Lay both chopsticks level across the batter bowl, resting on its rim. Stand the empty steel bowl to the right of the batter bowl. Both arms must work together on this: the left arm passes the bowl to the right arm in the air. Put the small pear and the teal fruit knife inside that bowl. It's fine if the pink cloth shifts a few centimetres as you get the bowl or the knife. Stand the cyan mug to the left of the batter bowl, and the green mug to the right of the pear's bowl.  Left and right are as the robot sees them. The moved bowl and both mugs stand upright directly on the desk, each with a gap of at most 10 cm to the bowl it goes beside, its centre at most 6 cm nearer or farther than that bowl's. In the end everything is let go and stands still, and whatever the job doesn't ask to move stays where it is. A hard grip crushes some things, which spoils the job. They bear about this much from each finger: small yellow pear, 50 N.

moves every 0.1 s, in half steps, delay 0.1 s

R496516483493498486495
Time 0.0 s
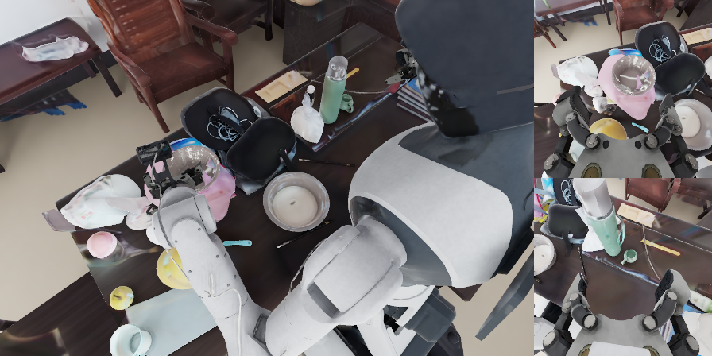C560 R604670455428559537544498590121e674675371 L438661349465554576591501541121e494676250

R492530467488496471495
R485536456486494464492e550432524
R486536454484494463494e555418531
R489542454484492460491
R489542454486492461494
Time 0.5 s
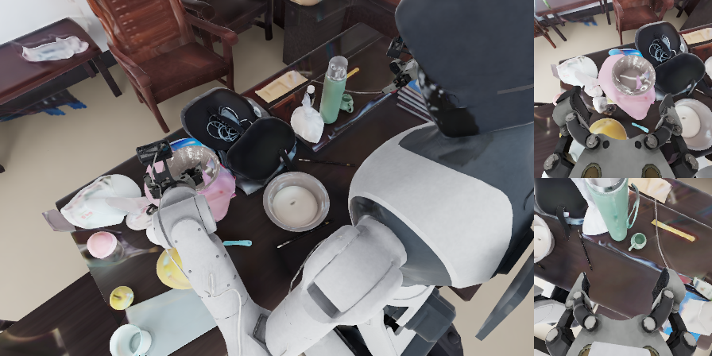C560 R602679445447581526542498591110e681662377 L438661349465554576591501541121e494676250

R488540456484492463492e523414554
R488538456484492463494e518400562
R485542453486490461490
R479544451486490464493
R473546451486490470491
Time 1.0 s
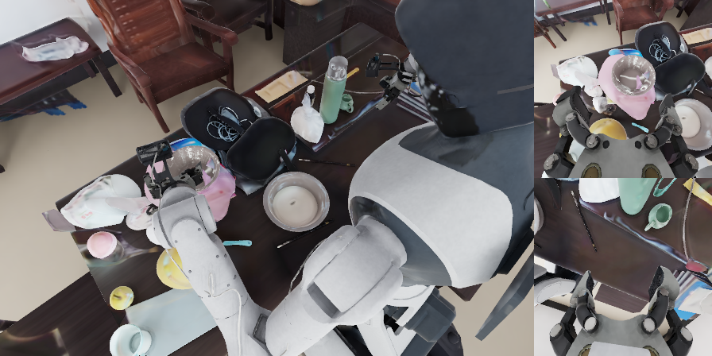C560 R598689434473596512537499593096e682642392 L438661349465554576591501541121e494676250

R470544456490490475494
R464544462494490482491
R460544466496490486494
R458542469497490495492
R457540474500490500495e455460538
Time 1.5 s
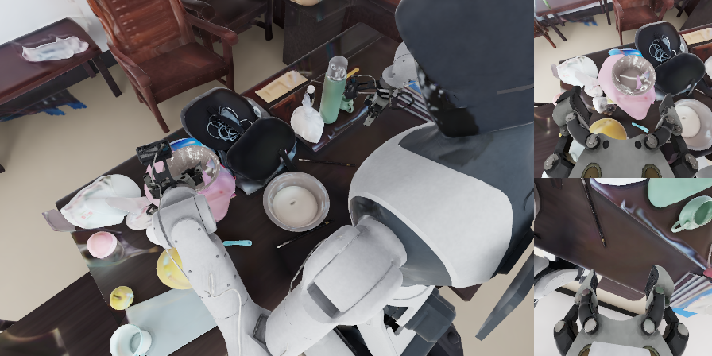C560 R587699425483598505530501595084e673624406 L438661349465554576591501541121e494676250

R454540474502490504493
R451540471500490506495
R449540470502490507493
R448540474502490507495
R450540473502490507493
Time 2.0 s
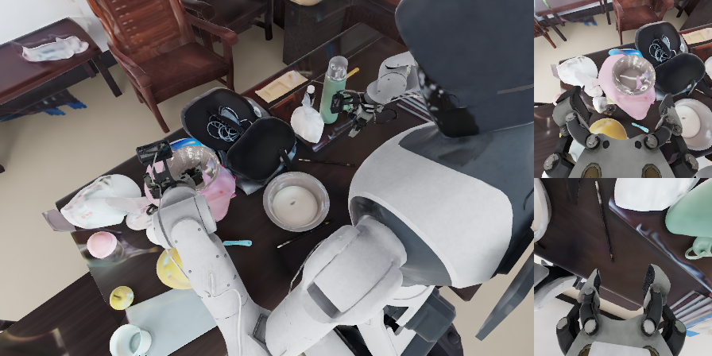C560 R574708419476597505523501597074e662617414 L438661349465554576591501541121e494676250

R450540476502492507495
R470524482
R473522485500494503495
R466522487502496504500
R469524484500496503500
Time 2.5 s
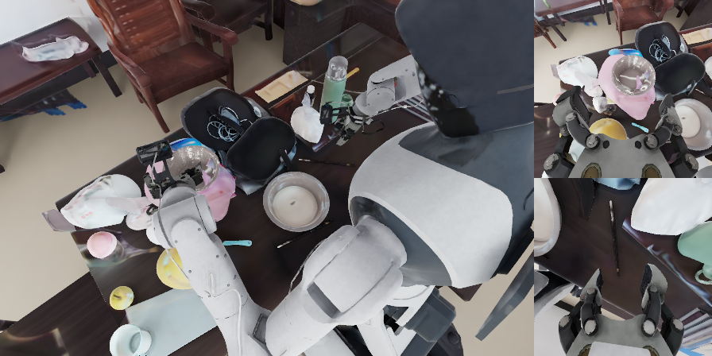C560 R565714415470595505518500598066e652616419 L438661349465554576591501541121e494676250

R482516490
R485514493502496501500
R482512493502496504500
R484512491
R488510495
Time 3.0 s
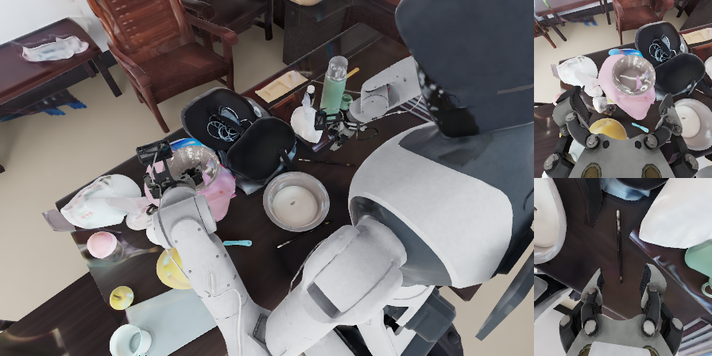C560 R560718412468594505515500599065e646617422 L438661349465554576591501541121e494676250

R488508495
R490506497500498503500
R490506497
R491508498
R490508497
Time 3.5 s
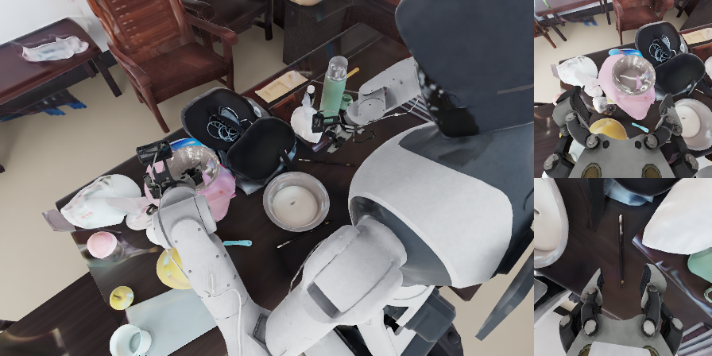C560 R557720411466594505514500599065e643618422 L438661349465554576591501541121e494676250

R494504498
R496502499
hold
hold
hold
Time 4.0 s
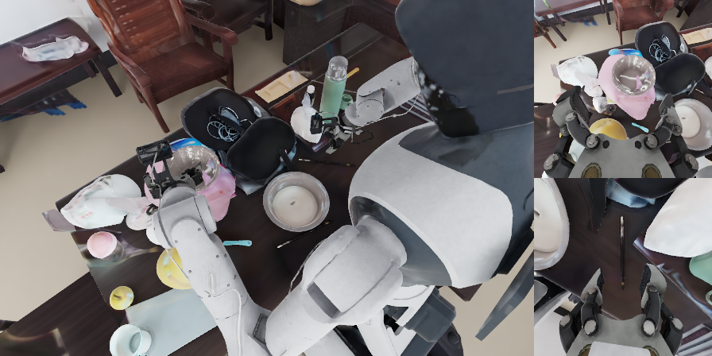C560 R556720411466594504514500599065e642618423 L438661349465554576591501541121e494676250

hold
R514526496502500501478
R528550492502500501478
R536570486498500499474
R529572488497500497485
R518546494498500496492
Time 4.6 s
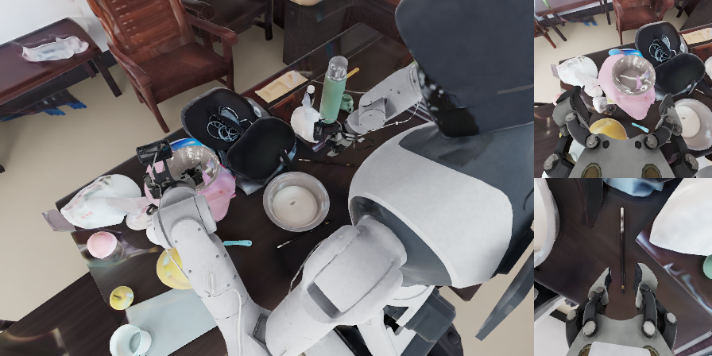C560 R560729410465593505514500599036e641622423 L438661349465554576591501541121e494676250

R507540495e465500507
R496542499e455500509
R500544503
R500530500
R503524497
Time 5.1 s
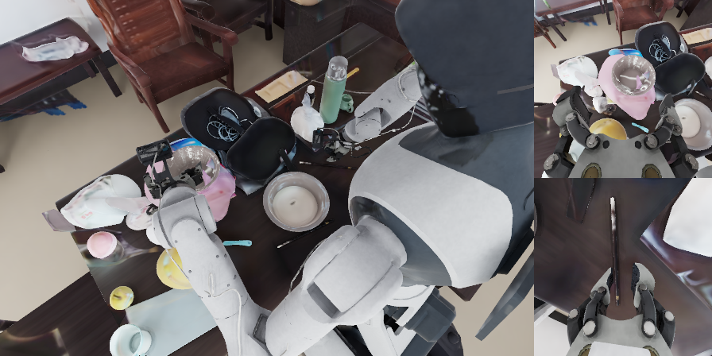C560 R560739410466594505514500599031e634624424 L438661349465554576591501541121e494676250

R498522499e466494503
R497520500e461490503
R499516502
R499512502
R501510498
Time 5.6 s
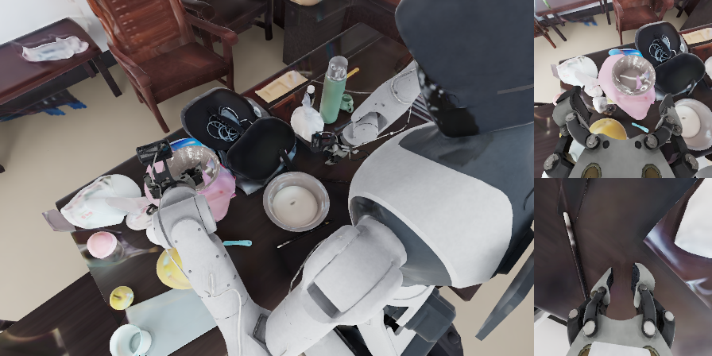C560 R560744410466594505514500599031e628624425 L438661349465554576591501541121e494676250

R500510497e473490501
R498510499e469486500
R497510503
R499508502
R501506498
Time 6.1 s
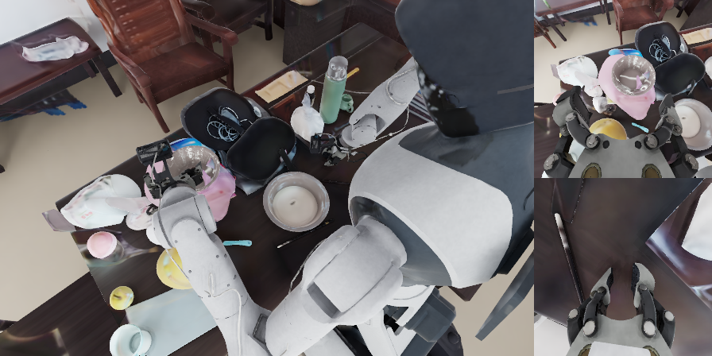C560 R559746410466594505514500599031e624624425 L438661349465554576591501541121e494676250

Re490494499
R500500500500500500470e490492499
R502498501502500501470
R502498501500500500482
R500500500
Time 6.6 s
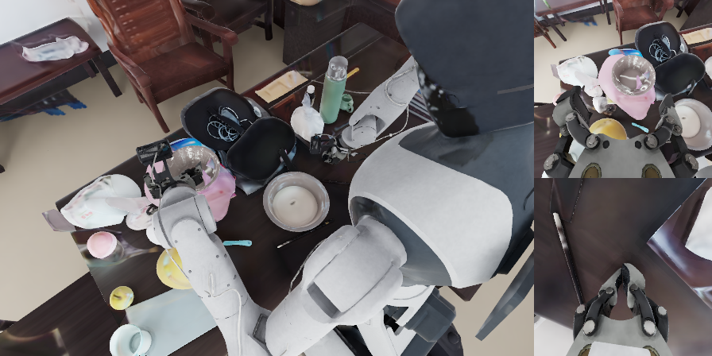C560 R559747410466594505514500599000e623623425 L438661349465554576591501541121e494676250

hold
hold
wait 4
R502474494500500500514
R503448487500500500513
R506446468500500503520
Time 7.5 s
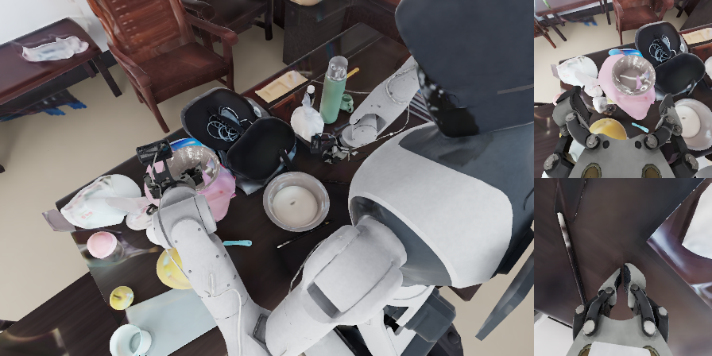C560 R560742408467594505514500599012e624621425 L438661349465554576591501541121e494676250

R509456455500500503511
R516476438498500499509
R516486435
R516496429497500500506
R514500428
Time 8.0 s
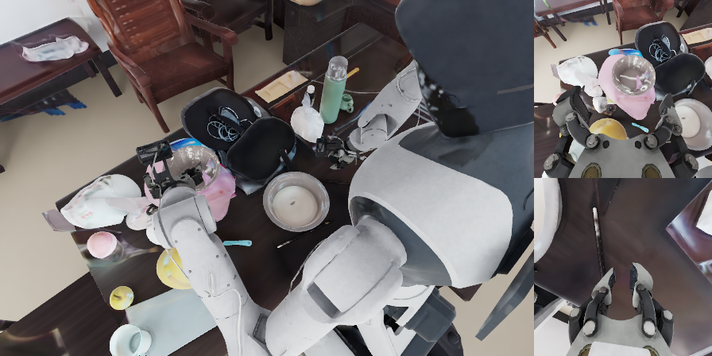C560 R563736396466594506515499599027e625618425 L438661349465554576591501541121e494676250

R510502451e476508500
R504518467e467512501
R501530480
R503534481
R500522484
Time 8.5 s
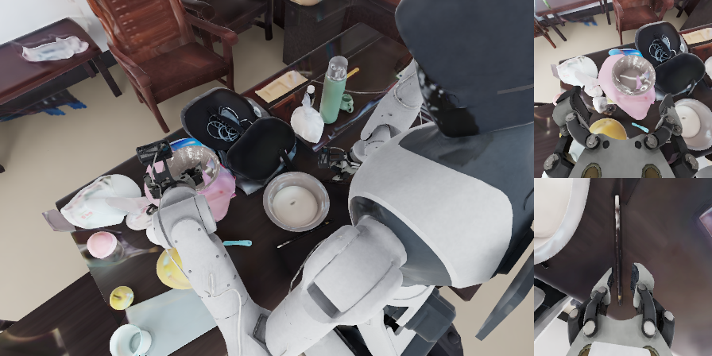C560 R564740388466594505514500599029e621622425 L438661349465554576591501541121e494676250

R499518492e470506498
R498518496e466502497
R500518500
R500514500
R503512497
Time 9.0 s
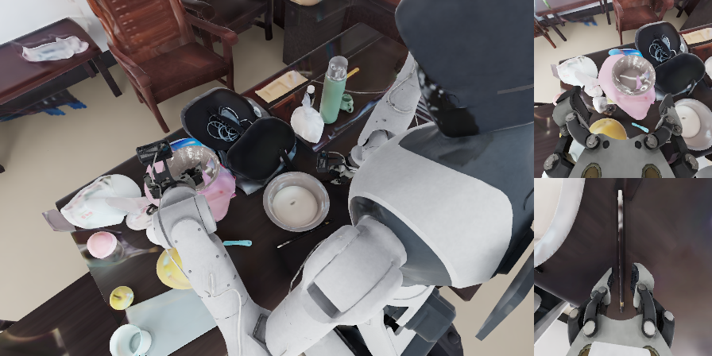C560 R563744387466594505515500599029e615624424 L438661349465554576591501541121e494676250

R501512496e474498496
R501512496e468496494
R501512498
R502508501
R501504498
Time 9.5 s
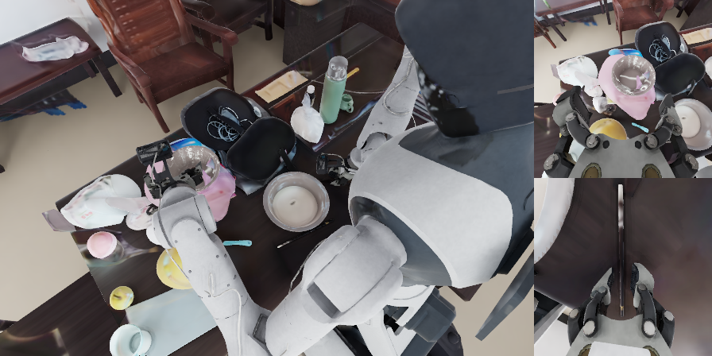C560 R563747387466594505515500599029e611624424 L438661349465554576591501541121e494676250

R503502497e488498498
R503502497500502500472e488498498
R500502500500500500472
R500500500500500500484
hold
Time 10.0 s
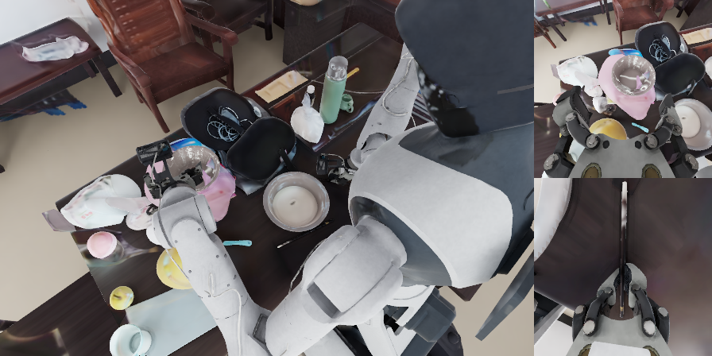C560 R563747387466594505515500599006e610624423 L438661349465554576591501541121e494676250

hold
hold
hold
hold
hold
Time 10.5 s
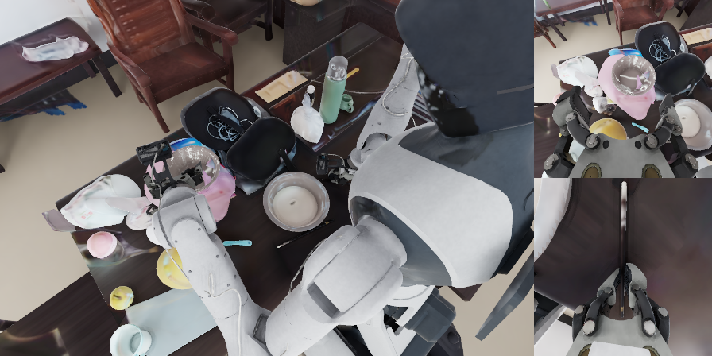C560 R563747387466594505515500599006e610623423 L438661349465554576591501541121e494676250

hold
R500478503
R500456506
R498436506
R499428504
R497422503
R495422503
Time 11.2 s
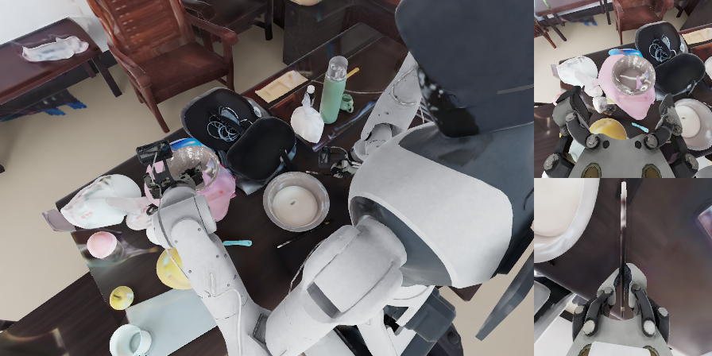C560 R564734388467594505515500599006e614613423 L438661349465554576591501541121e494676250

R483426496502494501496
R471430491502490501496
R449452483500482503496
R434474475500476503496
R427490475502474501496
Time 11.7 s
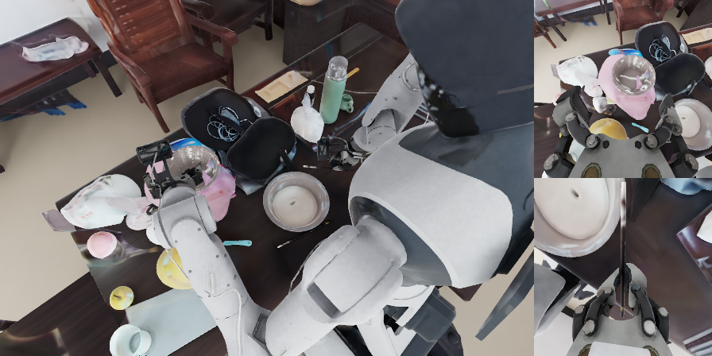C560 R556720384466594501504500600006e613600419 L438661349465554576591501541121e494676250

R427498472502474501496
R428502470499474502496e444510489
R429502469499472502496e448512487
R428502470502474501496
R428502470502474501496
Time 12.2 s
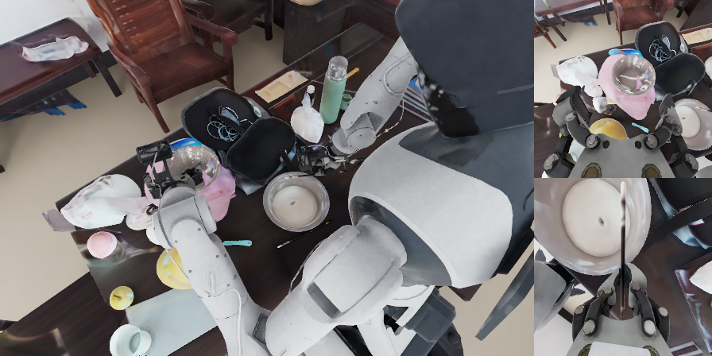C560 R541719378466594495484500599006e601600416 L438661349465554576591501541121e494676250

R428502467500472500496
R428504470500474500496
R455502482499484502496
R463510484499486502496
R462518483500486500496
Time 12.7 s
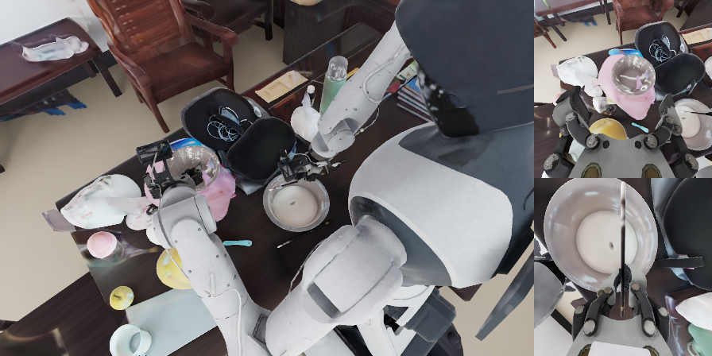C560 R526720372468594488465500594006e589602411 L438661349465554576591501541121e494676250

R460518482500486500496
R478510486500490500496
R490516494
R495522496e495524503
R498524496e496526505
